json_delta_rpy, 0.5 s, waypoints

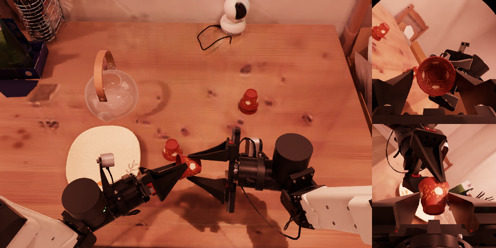R 305 -18 172, 15 99 -7, 63 -4 78, 43. L 306 13 168, 51 -86 4, -50 -26 83, 57. Camera -12 -10 769, 58 1 -82, 0 -100 -1

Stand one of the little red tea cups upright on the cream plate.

{"right": {"position": {"x": -0.1, "y": 0.0, "z": 0.3}, "rotation": {"roll": -0.1, "pitch": -0.1, "yaw": 0.0}, "grip": 0.39}, "left": {"position": {"x": -1.3, "y": -0.7, "z": 3.0}, "rotation": {"roll": 0.0, "pitch": -0.3, "yaw": -0.2}, "grip": 0.43}}
